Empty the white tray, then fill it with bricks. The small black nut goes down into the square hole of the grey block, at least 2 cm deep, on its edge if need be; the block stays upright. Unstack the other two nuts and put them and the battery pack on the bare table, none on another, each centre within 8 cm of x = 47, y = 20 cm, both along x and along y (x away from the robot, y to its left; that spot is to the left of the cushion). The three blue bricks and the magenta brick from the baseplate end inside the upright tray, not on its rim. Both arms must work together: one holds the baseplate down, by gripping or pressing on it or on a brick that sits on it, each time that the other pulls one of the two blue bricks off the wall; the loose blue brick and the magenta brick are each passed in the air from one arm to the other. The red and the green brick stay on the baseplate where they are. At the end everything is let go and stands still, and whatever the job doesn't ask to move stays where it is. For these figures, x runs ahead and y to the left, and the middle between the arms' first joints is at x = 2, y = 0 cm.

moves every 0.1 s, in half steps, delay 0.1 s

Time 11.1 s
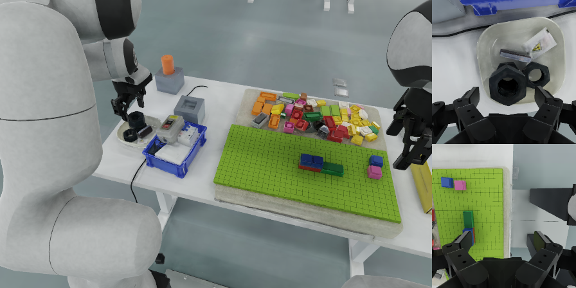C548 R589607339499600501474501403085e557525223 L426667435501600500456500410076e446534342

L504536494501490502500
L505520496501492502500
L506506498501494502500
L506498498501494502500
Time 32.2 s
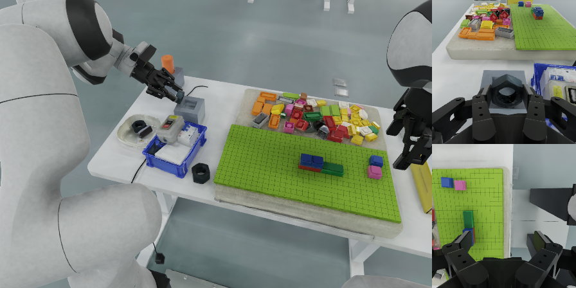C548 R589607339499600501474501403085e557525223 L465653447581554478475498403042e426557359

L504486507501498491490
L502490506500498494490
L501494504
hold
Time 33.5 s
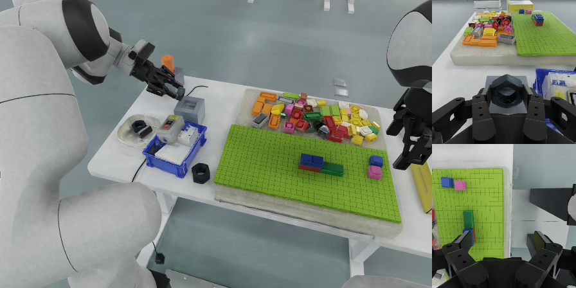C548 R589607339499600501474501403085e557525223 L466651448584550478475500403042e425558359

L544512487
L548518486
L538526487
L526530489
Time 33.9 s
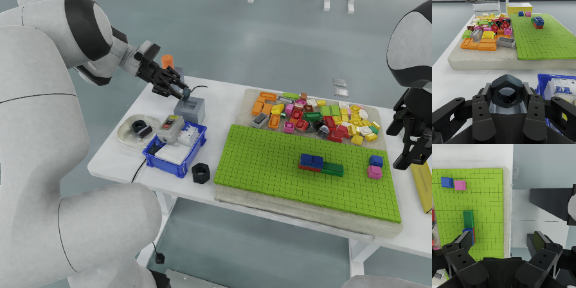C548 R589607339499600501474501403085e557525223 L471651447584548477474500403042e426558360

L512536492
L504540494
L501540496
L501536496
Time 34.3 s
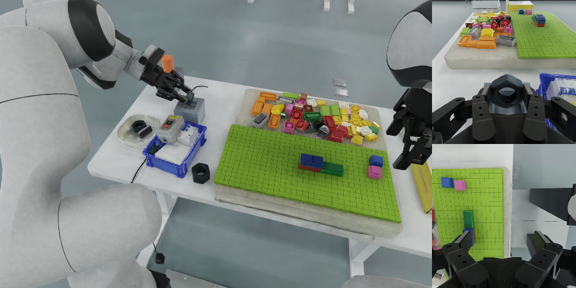C548 R589607339499600501474501403085e557525223 L473655446584549477474499403042e427559360

L501528497
L501518497
L500512500
L500510500
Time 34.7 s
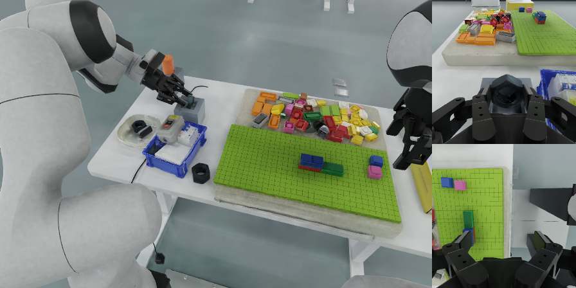C548 R589607339499600501474501403085e557525223 L473658446584548477474499403042e427560361

L500508500
L500508500
L501508497
L502506495
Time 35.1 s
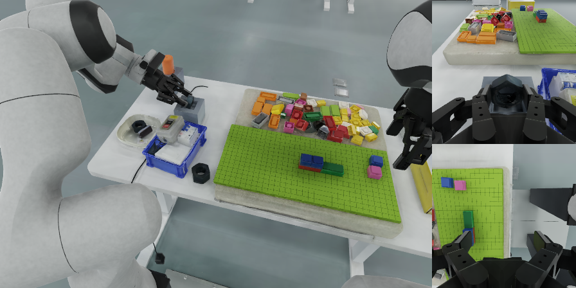C548 R589607339499600501474501403085e557525223 L473659446584549478475499403042e427560361

L502502495
L501498496
L497496497
L497496497
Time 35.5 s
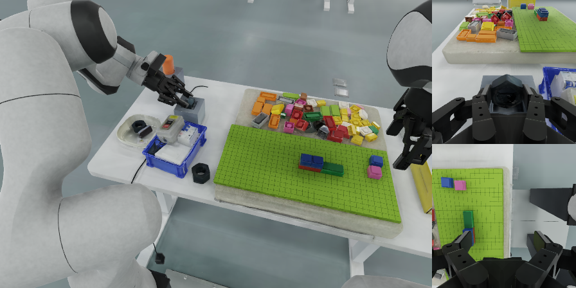C548 R589607339499600501474501403085e557525223 L474660446584550478475500403042e427560361

L497496497
L499496498
hold
hold
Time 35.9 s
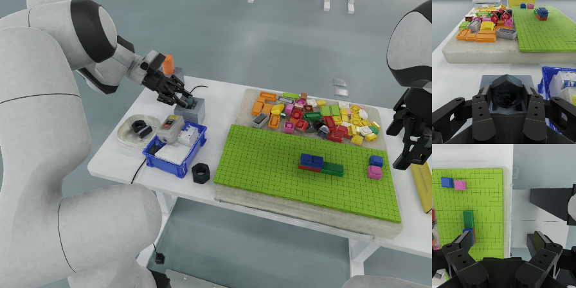C548 R589607339499600501474501403085e557525223 L473659446584550478475500403042e427559361

hold
hold
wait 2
L498500501500500500514
L500500500500500500513
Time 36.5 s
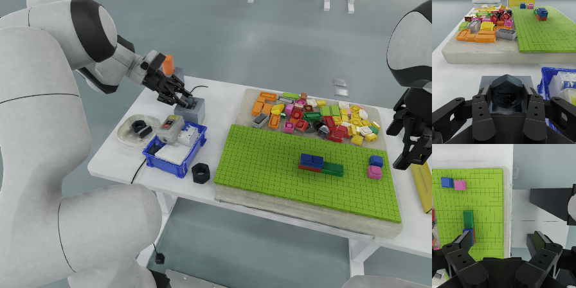C548 R589607339499600501474501403085e557525223 L474659446584550478475500403042e427559361

L500500500500500500513
L500500500499500498507
hold
hold
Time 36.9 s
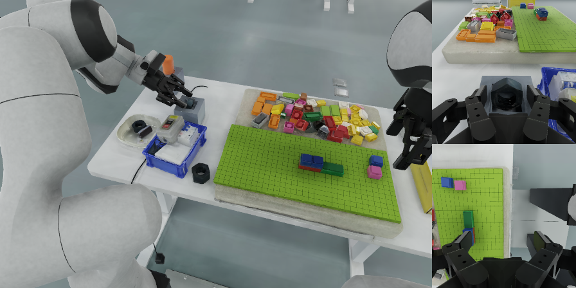C548 R589607339499600501474501403085e557525223 L474659446584550478475500403055e427559361

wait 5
L500490500
L500478500
L500446500
L497416499
L488414496504504505500
L480428492506506511500
L445456476517520532500
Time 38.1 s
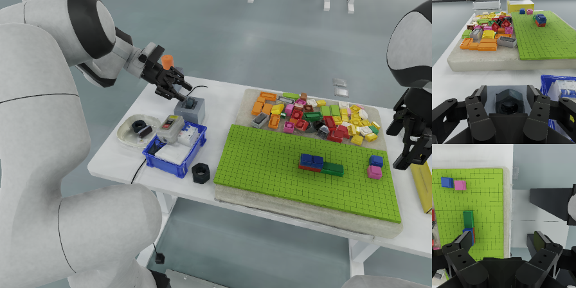C548 R589607339499600501474501403085e557525223 L473651447584550479474503403055e428555359

L414482458528534552500
L380496446541548571500
L362498441551556582500
L355504440558562588500
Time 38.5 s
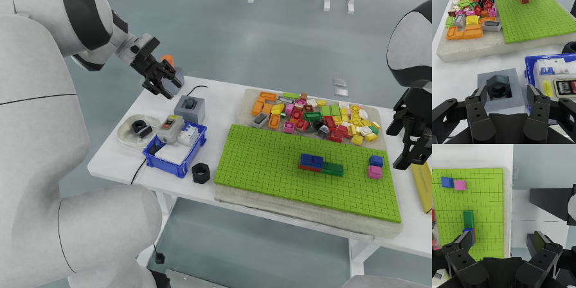C548 R589607339499600501474501403085e557525223 L461648444567570476458509410055e431547353

L353510436560564589500
L364542434556564584500
L371570432552560579500
L409598442539546559500
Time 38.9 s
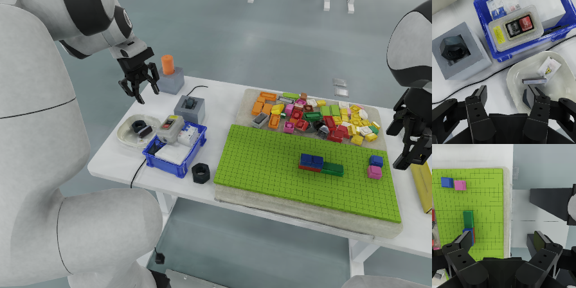C548 R589607339499600501474501403085e557525223 L439652438523596487429508430055e437535342

L442612454526534540500
L472592474516522522500
L487570494509514514500
L495538510507508508500
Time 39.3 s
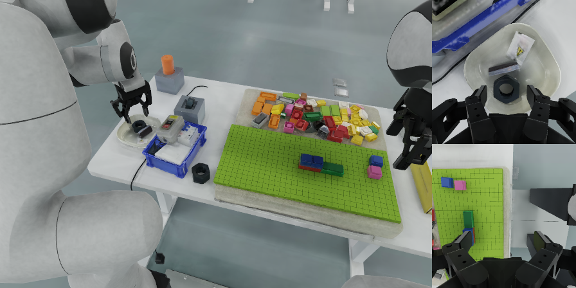C548 R589607339499600501474501403085e557525223 L429668430503600497419501442055e439533340

L498516518504506507500
L498504520504506507500
L498498520504506505500
L498498520504506505500
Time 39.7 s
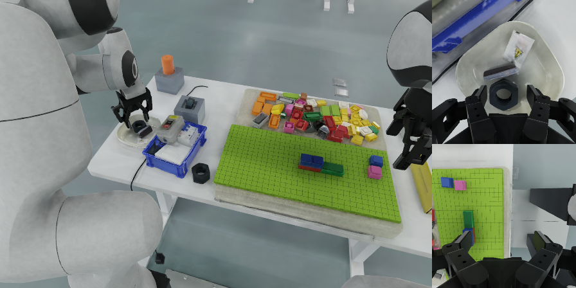C548 R589607339499600501474501403085e557525223 L429672429502600498418501442055e439534341

L498498520504506505500
L499500517504504505500
L501500515
L499502511
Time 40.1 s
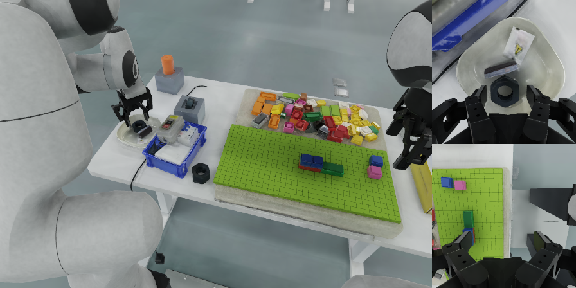C548 R589607339499600501474501403085e557525223 L429671430500600500417500445055e439534341

L500504506
L499504504
L499504503
hold
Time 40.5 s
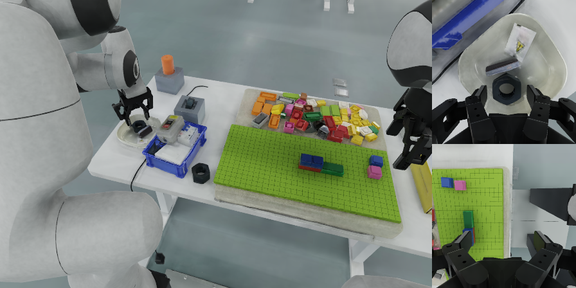C548 R589607339499600501474501403085e557525223 L429672431500600500416500445055e439534342

hold
hold
hold
hold
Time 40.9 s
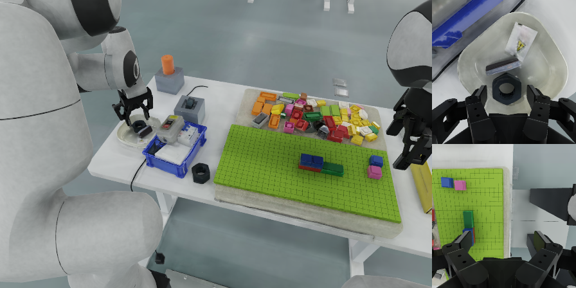C548 R589607339499600501474501403085e557525223 L429672432500600500417500444055e439535342

L501506497
L502516499500498500500
L502532499
L501546497
L499542498
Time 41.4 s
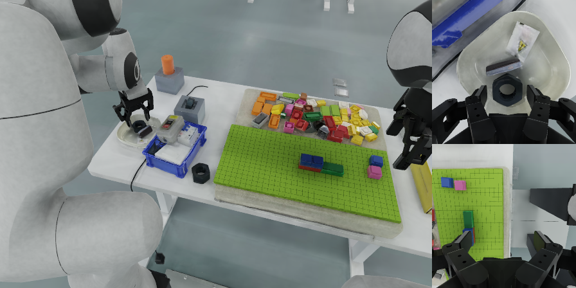C548 R589607339499600501474501403085e557525223 L429674432500600500417500444055e439535343

L499532498
L498518501
L499506503
hold
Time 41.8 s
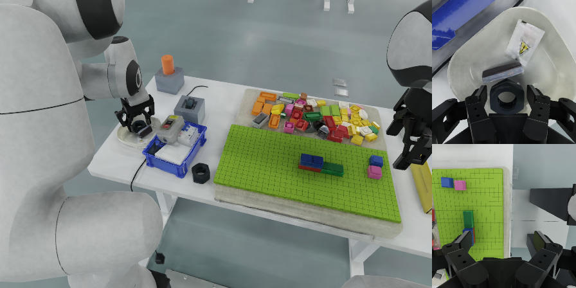C548 R589607339499600501474501403085e557525223 L429679431500600500417500444055e439538346

hold
L498498501500500500460
L498500501500500500460
L500500500500500500460
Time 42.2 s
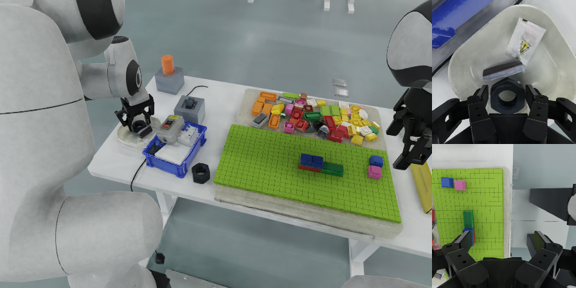C548 R589607339499600501474501403085e557525223 L429679432500600500417500444048e439538346

L499500498500500500460
L501500497498500501460
L501500497498500501460
hold
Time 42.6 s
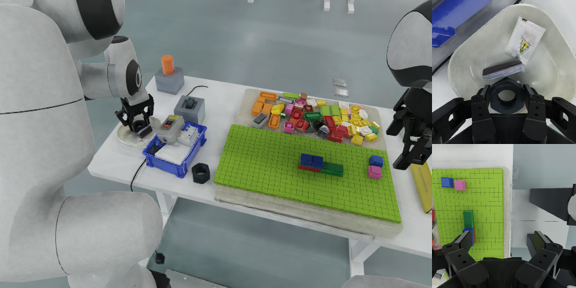C548 R589607339499600501474501403085e557525223 L429679432500600500417500444044e439538346

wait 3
L499498498
hold
L499488498
L497478499
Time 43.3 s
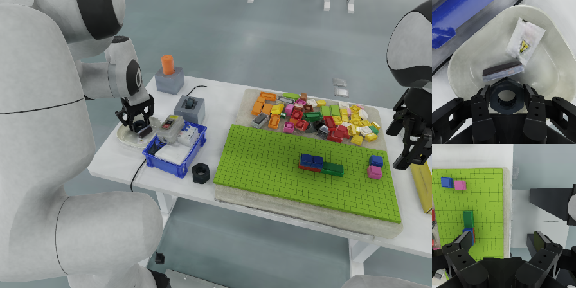C548 R589607339499600501474501403085e557525223 L429679431499600500417499444044e439538346

L497458499
L495442498
L496428495
L496420493
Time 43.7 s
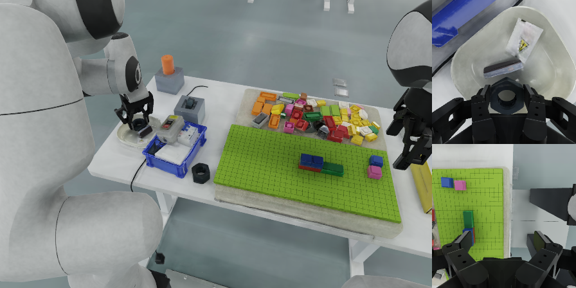C548 R589607339499600501474501403085e557525223 L428676432499600499418499443044e439537345

L497436491
L499456490
L500474487
L500488487
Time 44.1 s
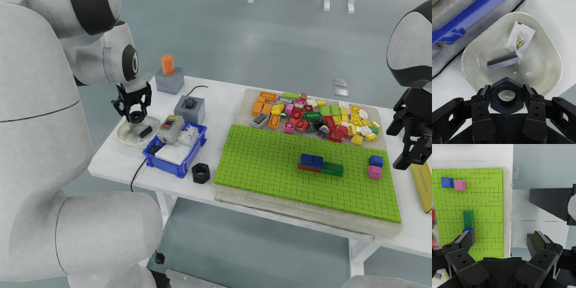C548 R589607339499600501474501403085e557525223 L428668433499600499418499443044e439533341

L500492487
L500492487
L500490487
L501490489
L499492492
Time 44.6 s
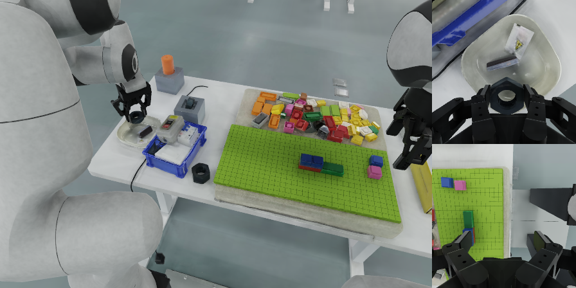C548 R589607339499600501474501403085e557525223 L428668432499600499418499443044e440533340

L501494496
hold
hold
L501502504
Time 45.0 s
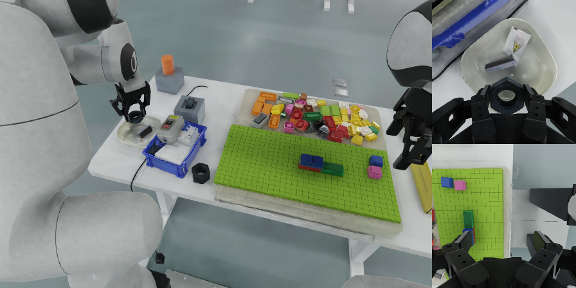C548 R589607339499600501474501403085e557525223 L428666431499600499418499443044e440532339

L501504504
L501502504
L501502504
L501502504
L501502504
L501502504
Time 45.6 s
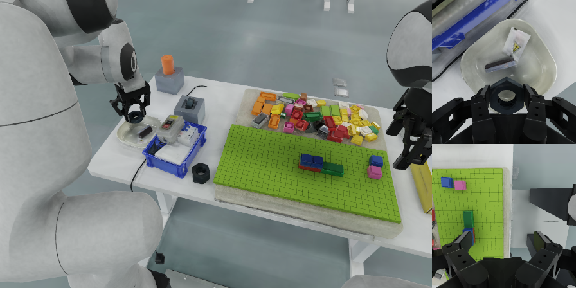C548 R589607339499600501474501403085e557525223 L428666431499600499417499444044e440532338

L501502504
L501494504
L503484503
L528444497501492497490
L555404488501484497490
L604360469499470498490
L644330451500458500490
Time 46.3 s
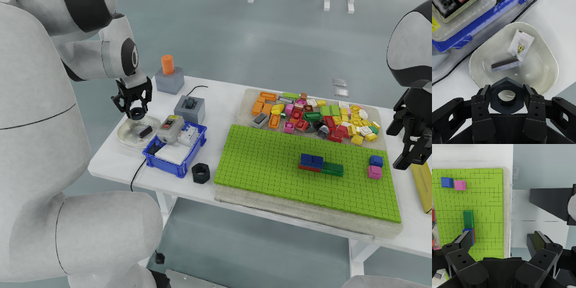C548 R589607339499600501474501403085e557525223 L431660431500600500419500442044e441529335

L675324436498450501490
L686328426498446501490
L683372423498444501490
L675414424498444501490
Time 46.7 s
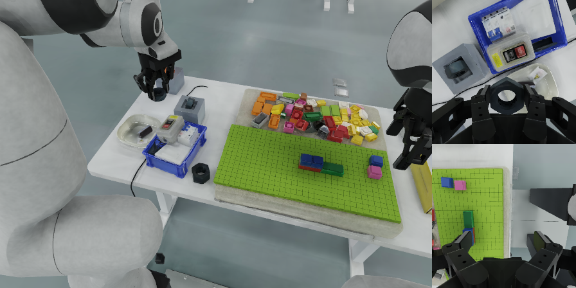C548 R589607339499600501474501403085e557525223 L457636426500600500433500426044e448522319

L669482426498444501490
L668532430497442499490
L654574437497446499490
L643594449497450499490
